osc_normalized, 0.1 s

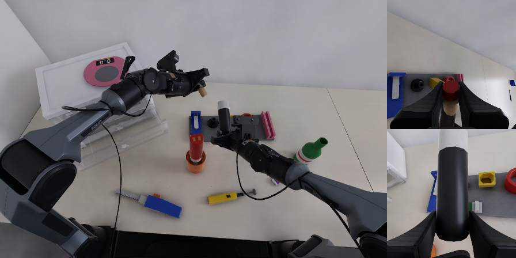R 346 -96 140, 71 34 -62, 20 -93 -30, 41. L 447 6 268, 58 -57 -58, -4 -73 68, 19. Camera 3 -2 709, 53 3 -85, 7 -100 1

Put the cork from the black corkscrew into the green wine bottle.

[0.013, 0.008, -0.006, 0.067, 0.065, -0.051, 1.00, 0.000, 0.000, 0.000, 0.000, 0.000, 0.000, 1.00]
